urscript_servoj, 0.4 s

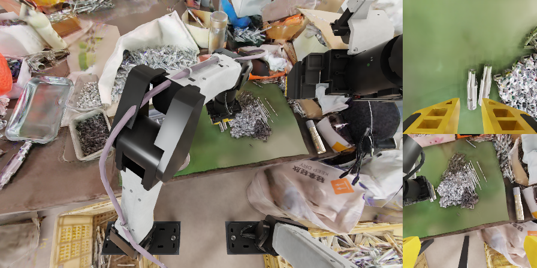R joints -14 76 97 -83 -5 -11, 271 -221 305, 48 -3 -88, -2 -100 2, 94. L joints -33 125 100 -63 1 -46, 359 -63 41, 3 -2 -100, 23 -97 3, 19. Camera 56 7 550, 44 0 -90, 0 -100 0
servoj([-0.2396, 1.3258, 1.6933, -1.4506, -0.0788, -0.1925]) # right
rq_move(0) # right
servoj([-0.5741, 2.1825, 1.7407, -1.0950, 0.0106, -0.8099]) # left
rq_move(203) # left

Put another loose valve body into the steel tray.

servoj([-0.5609, 2.2336, 1.8262, -1.1145, 0.0111, -0.7938]) # left
rq_move(204) # left
